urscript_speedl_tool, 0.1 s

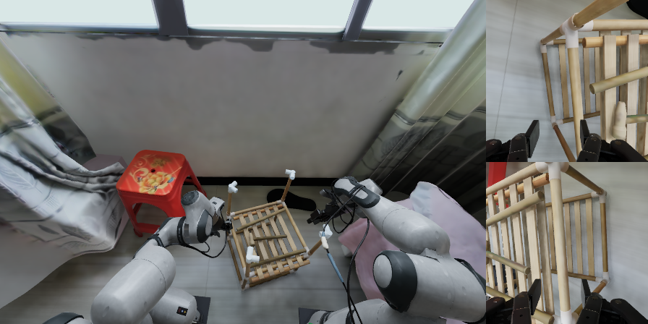R 384 968 453, -57 81 -10, 80 58 16, 52. L -68 955 384, 30 95 2, 93 -30 21, 51. Camera 1337, 2 75 66, 100 -3 0

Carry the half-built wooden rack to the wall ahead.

speedl(in_tool([0.016, 0.003, 0.080, 0.24, -0.05, -0.09]), a=5) # right
rq_move(105) # right
speedl(in_tool([-0.030, 0.040, 0.078, 0.00, -0.15, -0.17]), a=5) # left
rq_move(107) # left
